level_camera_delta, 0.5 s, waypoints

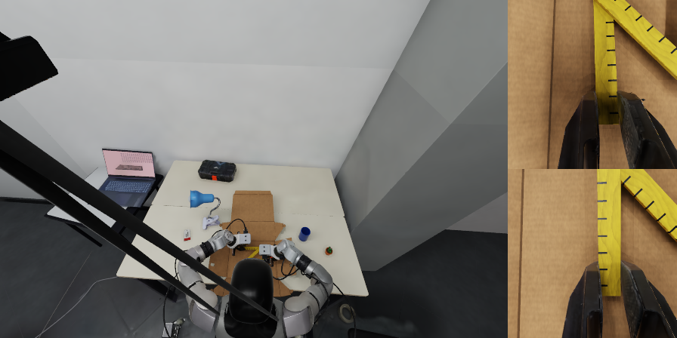R 56 1014 334, -55 83 -7, 0 8 100, 15. L -48 1006 394, 53 85 3, 3 1 -100, 15. Camera 1034, 0 72 69, 100 0 0

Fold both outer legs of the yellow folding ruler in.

R500501513507500500485 L509507493498502496485
